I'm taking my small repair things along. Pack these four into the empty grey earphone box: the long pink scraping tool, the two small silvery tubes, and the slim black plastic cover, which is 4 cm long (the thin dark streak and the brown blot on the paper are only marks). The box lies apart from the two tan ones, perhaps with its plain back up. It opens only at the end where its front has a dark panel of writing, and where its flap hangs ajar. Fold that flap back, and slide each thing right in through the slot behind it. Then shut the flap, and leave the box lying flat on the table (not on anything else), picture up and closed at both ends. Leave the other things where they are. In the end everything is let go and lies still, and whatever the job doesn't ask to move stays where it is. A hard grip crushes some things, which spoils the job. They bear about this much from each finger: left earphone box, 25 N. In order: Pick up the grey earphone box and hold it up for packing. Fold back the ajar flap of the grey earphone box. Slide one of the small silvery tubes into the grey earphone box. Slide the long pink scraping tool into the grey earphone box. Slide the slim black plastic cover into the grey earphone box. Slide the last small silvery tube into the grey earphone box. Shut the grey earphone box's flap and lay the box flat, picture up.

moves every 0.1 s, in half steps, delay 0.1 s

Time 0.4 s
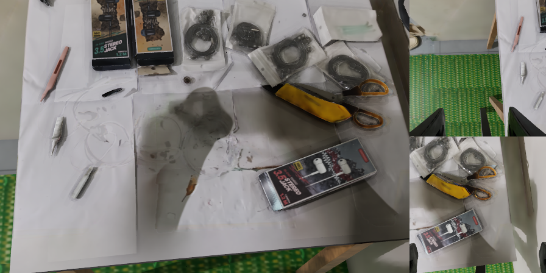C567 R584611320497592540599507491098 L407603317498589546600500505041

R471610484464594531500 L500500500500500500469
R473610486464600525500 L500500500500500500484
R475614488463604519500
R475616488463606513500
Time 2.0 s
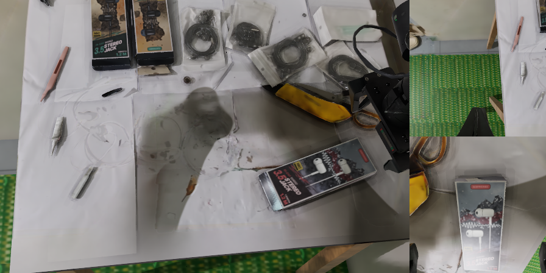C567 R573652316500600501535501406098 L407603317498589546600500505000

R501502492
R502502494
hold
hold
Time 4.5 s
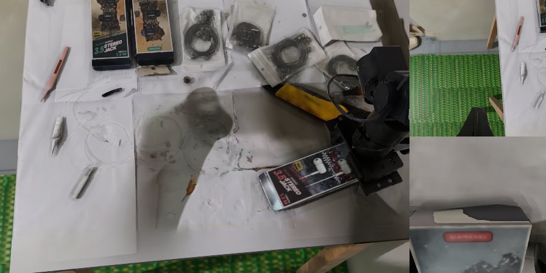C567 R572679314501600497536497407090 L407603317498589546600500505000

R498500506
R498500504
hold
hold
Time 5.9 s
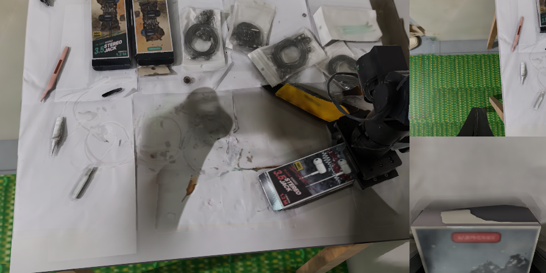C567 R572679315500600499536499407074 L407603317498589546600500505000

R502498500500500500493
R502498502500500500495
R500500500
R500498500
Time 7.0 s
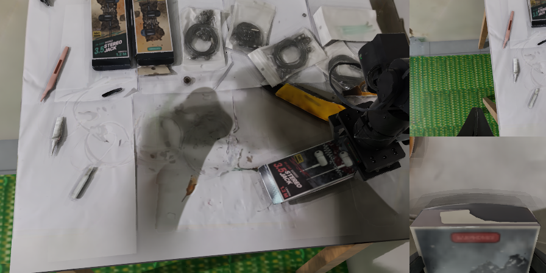C567 R569672317498600500537501407070 L412612315507587549600493499000

R350460506497504540500 L588546525566538467500
R340480507490514547500 L589542531568544467500
R337490513484520551500 L591538533570548468500
R333490521480524554500 L595532531572554470500
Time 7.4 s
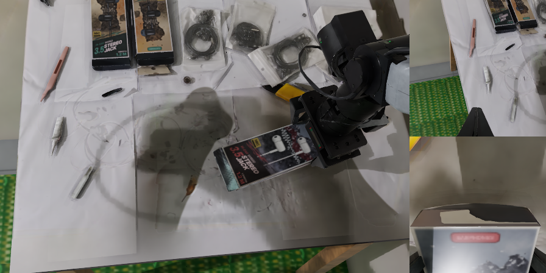C567 R547665319480598500537507407070 L425628313529571564596478482000

R328488528478524554500 L596528526572560472500
R326486530476520552500 L598524520572566474500
R326486530476516548500 L600522516574570476500
R361506523479512538500 L599520510576576478500
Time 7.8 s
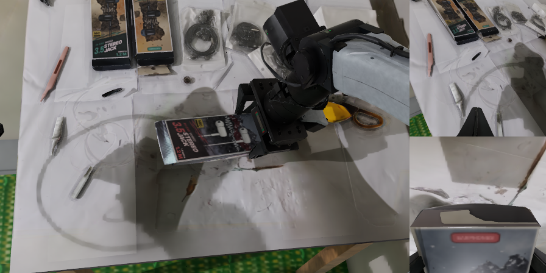C567 R522665322459591492528504404070 L438643314555548568583471453000

R397522516482508529500 L599518508576582478500
R442520509487506519500 L599504508581588480500
R467508509495506512500 L605492508587596479500
R477494508501502510500 L603478504587590481500
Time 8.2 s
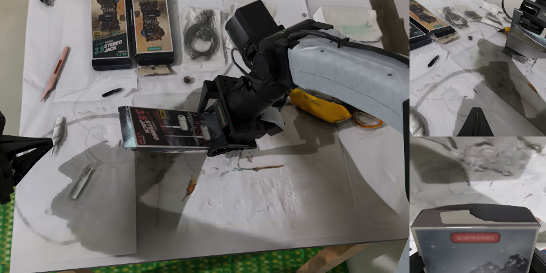C567 R509668324449584485524498403070 L451656315580529552559469426000

R481490508503502510500 L596470502583580483500
R482492505503500508500 L563450505573556486500
R484494503500500506500 L530440502559532491500
R488494503 L510450495540516495500
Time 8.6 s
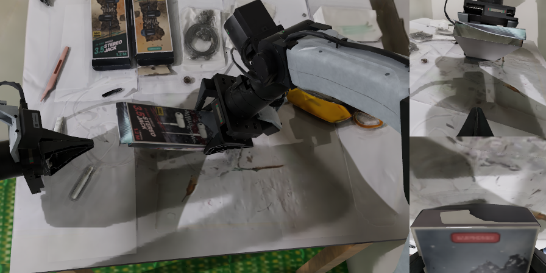C567 R507668324446583486523498403070 L465656317596510526527491404000

R492496503 L503472492522510496500
R496498502 L504482494512508497500
L502488494506506498500
L502494496
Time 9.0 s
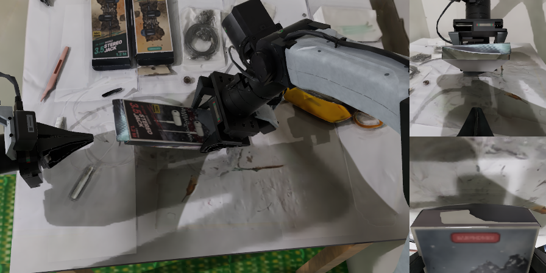C567 R506667325445582486523499403070 L465653316597507524524499403000

hold
hold
hold
hold
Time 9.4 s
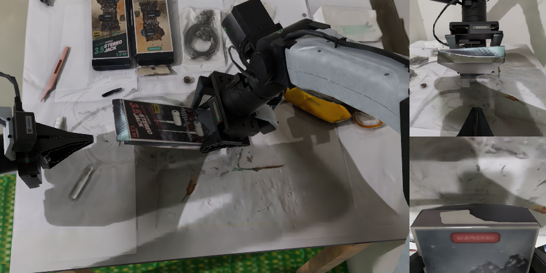C567 R506667325445582486523499403070 L466653316597506522522499403000

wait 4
L520500504502500502500
L541498507502500506500
L551494512
L550490518
L536488521502492502500
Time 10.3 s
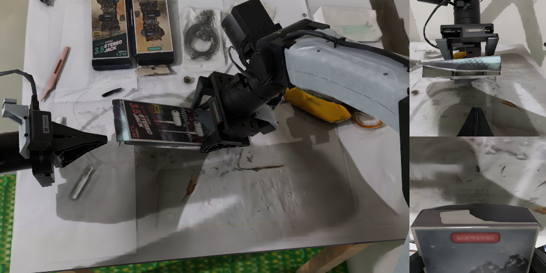C567 R506667325445582486523499403070 L472652315598507519519500402000

L528490522500492502500
L518490519500492500500
L513490515500492500500
L507490511500492500500
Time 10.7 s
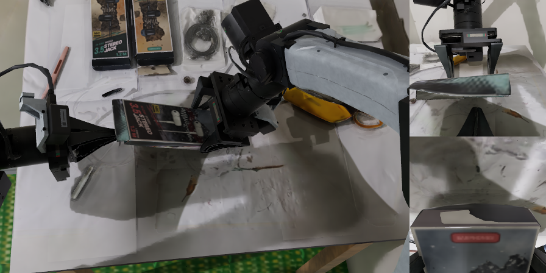C567 R506667325445582486523499403070 L477651317598508520520500402000

L505488510502494500500
L501484508502494500500
L500480506
L500480506
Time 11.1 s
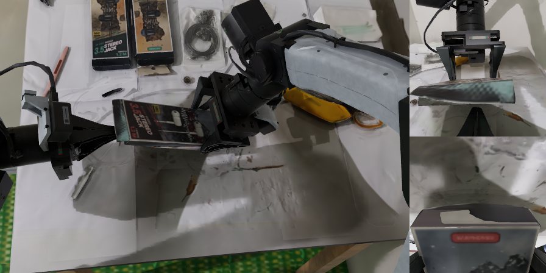C567 R506667325445582486523499403070 L477650318597508521521499402000

L498478506
L500480504
L500478506
L500480506
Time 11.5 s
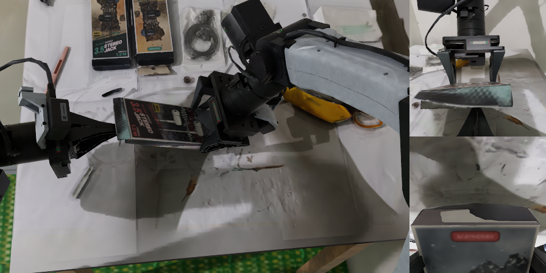C567 R506667325445582486523499403070 L477647318597507521521500402000

L500480506
L502482506
L504478506
L506478506
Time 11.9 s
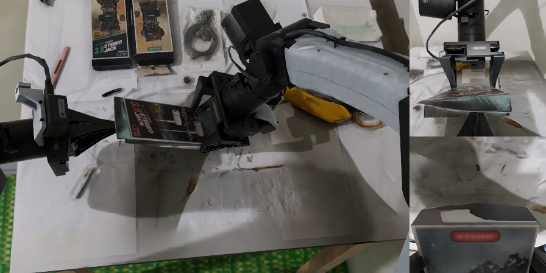C567 R506667325445582486523499403070 L477645318597508521521500402000

L506478506
L509482507
L511486509
L511492509
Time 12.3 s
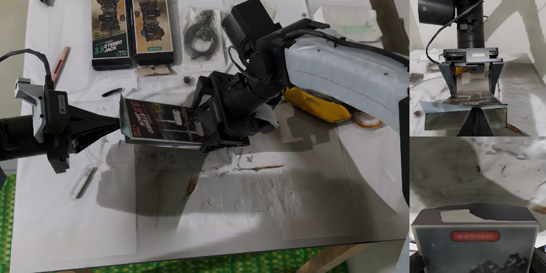C567 R506667325445582486523499403070 L478642318598507521521500402000

L513494509
L511496509
L509496509
L505498510
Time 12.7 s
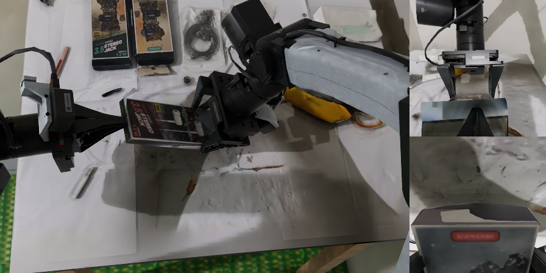C567 R506667325445583486523499403070 L480642318598508520521500402000

L503498510
L503498508
L503498508
L503498508
L503498508
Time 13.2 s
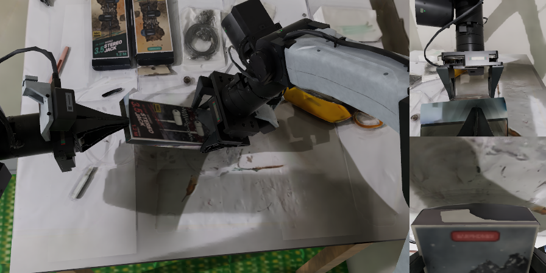C567 R506667325445583486523499403070 L480642318598508521521500402000

L502498506
L500498506
L498500504
L498500504
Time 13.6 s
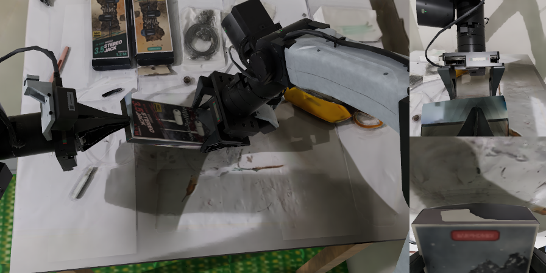C567 R506667325446583486523499403070 L480642319597508522522500402000

hold
hold
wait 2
L475498494496496502533
L451496490492490503533
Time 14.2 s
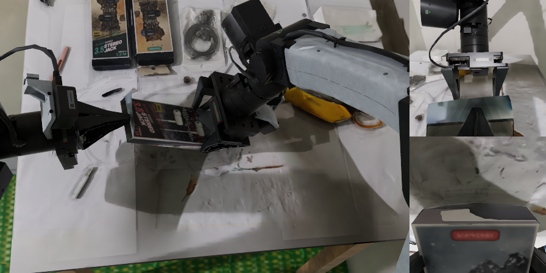C567 R506667325445583486523498403070 L480642319597508523523500403013

L431506487477466508520
L424520482465446511500
L430544483449430514500
L432564499437420515500
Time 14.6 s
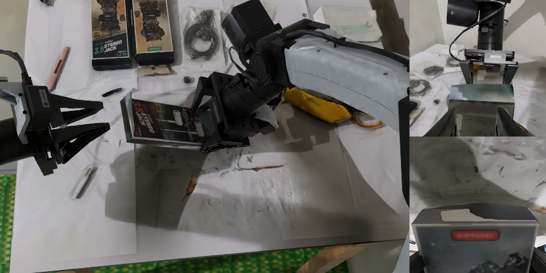C567 R506667325445582486523498403070 L471639318591511539540496408032

L427588510427414522500
L423606510422414526500
L414618507422412534500
L408616505425410542500
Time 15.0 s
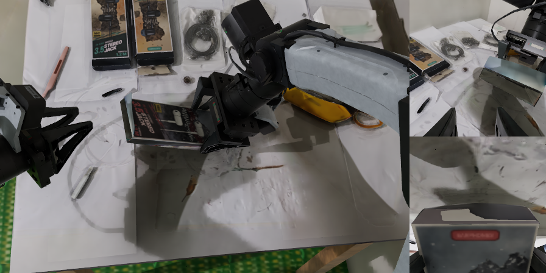C567 R506667325445582486523498403070 L463645319570531565571480433032

L400612506438410553500
L390608505451412562500
L400612500464426555500
L413604497478440546500
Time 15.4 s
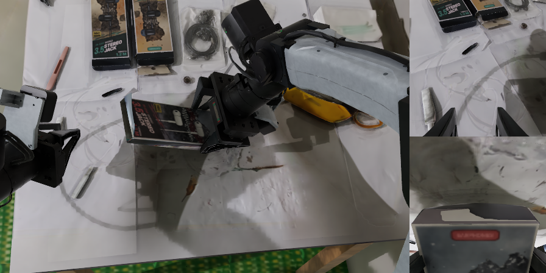C567 R506667325445582486523498403070 L453660320532564570594485470032

L440560499490460529500
L460526499499476516500
L474502500505486508500
L484500497504492504500
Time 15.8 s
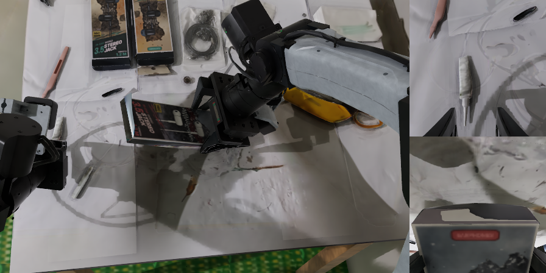C567 R506667325445582486523498403070 L445670320508572568599499489032

L488502495502494504500
L489504493
L491504493
L494504494
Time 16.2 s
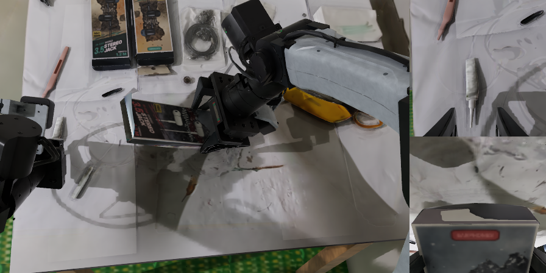C567 R506667325445582486523498403070 L444670320506572569600500492033

L498502496
hold
hold
hold
